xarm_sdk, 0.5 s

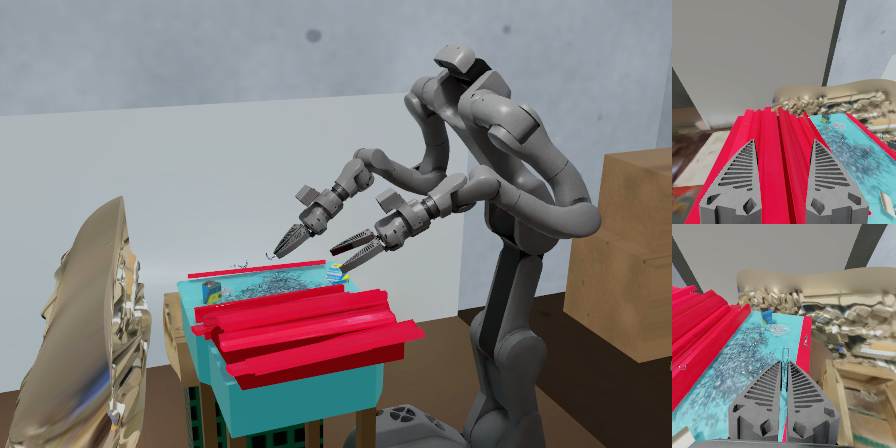R 482 -169 77, 78 9 -62, 12 -99 1, 9. L 432 204 196, 88 -12 -46, -14 -99 -1, 99. Camera 992 1679 865, -33 -88 -34, -94 35 0
right.set_servo_cartesian([481.7, -169.4, 76.5, 179.5, -51.7, 7.1])
right.set_gripper_position(66)
left.set_servo_cartesian([431.5, 204.1, 196.4, -179.1, -62.9, -8.9])
left.set_gripper_position(701)

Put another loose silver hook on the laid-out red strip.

right.set_servo_cartesian([468.9, -199.1, 67.2, 181.0, -51.7, -3.7])
right.set_gripper_position(0)
left.set_servo_cartesian([431.6, 204.3, 196.5, -179.0, -62.9, -8.9])
left.set_gripper_position(708)
